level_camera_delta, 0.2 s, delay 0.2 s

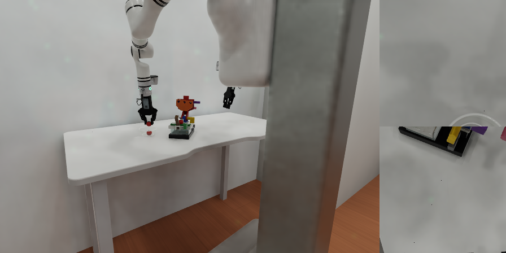R 198 144 1042, -21 98 -7, -25 1 97, 33. L -200 211 942, 2 98 21, 99 1 -14, 25. Camera 273, 0 24 97, 100 0 0

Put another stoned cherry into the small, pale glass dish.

R500500500500500500501 L502514500500500500498
